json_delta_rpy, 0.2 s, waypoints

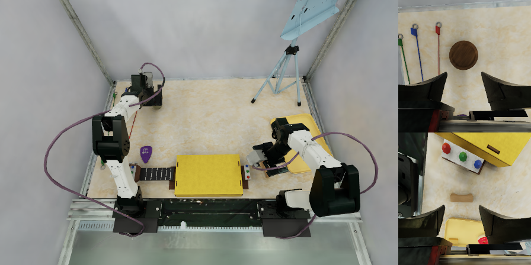R 179 -259 75, -13 34 -93, 93 36 0, 89. L 518 291 102, 70 -3 -71, -3 -100 1, 90. Camera -162 0 960, 50 4 -87, 1 -100 -4

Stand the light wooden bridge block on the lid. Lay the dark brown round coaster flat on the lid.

{"right": {"position": {"x": -2.3, "y": -0.1, "z": -26.2}, "rotation": {"roll": 0.0, "pitch": 0.4, "yaw": -0.5}, "grip": 1.00}, "left": {"position": {"x": 10.2, "y": 1.3, "z": -24.8}, "rotation": {"roll": 0.0, "pitch": -0.1, "yaw": 0.4}}}
